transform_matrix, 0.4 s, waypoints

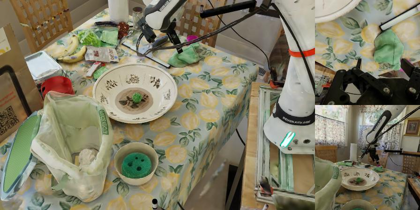R 444 -327 119, -33 -19 -92, 53 -85 -2, 88. Camera 278 833 977, 14 -68 -72, -98 -22 1
matrix: 0.782 0.526 -0.335 0.444 0.493 -0.850 -0.186 -0.327 -0.382 -0.019 -0.924 0.119; gripper: 0.088

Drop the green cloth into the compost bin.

matrix: 0.805 0.491 -0.332 0.425 0.454 -0.871 -0.186 -0.392 -0.381 -0.001 -0.925 0.057
